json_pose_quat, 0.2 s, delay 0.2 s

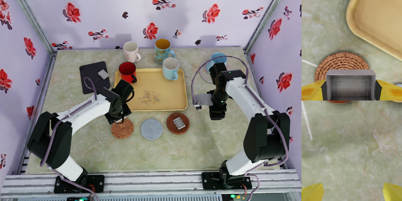R 281 -268 119, 4 -1 -100, 100 -2 4, 65. L 279 148 77, 23 1 -97, 47 -88 10, 50. Camera -158 16 955, 51 -1 -86, -2 -100 0
{"right": {"position": [0.281, -0.268, 0.119], "rotation": [0.017, 0.712, 0.701, 0.012], "gripper": 0.065}, "left": {"position": [0.279, 0.148, 0.077], "rotation": [0.024, 0.962, 0.249, 0.114], "gripper": 0.050}}

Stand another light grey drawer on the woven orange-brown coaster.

{"right": {"position": [0.281, -0.268, 0.120]}, "left": {"position": [0.254, 0.143, 0.074], "rotation": [0.000, 0.933, 0.335, 0.129], "gripper": 0.047}}
